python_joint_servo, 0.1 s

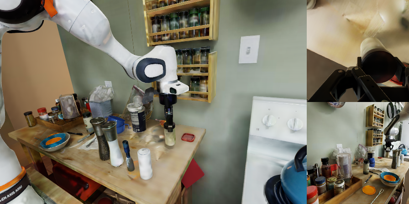R joints -24 17 -7 -117 3 134 27, 510 -301 127, 0 1 -100, 87 49 0, 51. Camera -53 -612 467, 78 54 -32, 54 -84 -9
arm.servo_j([-0.415, 0.291, -0.125, -2.043, 0.052, 2.341, 0.471])
arm.gripper.move(0.051)

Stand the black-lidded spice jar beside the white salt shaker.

arm.servo_j([-0.434, 0.198, -0.161, -2.106, 0.039, 2.311, 0.417])
arm.gripper.move(0.012)
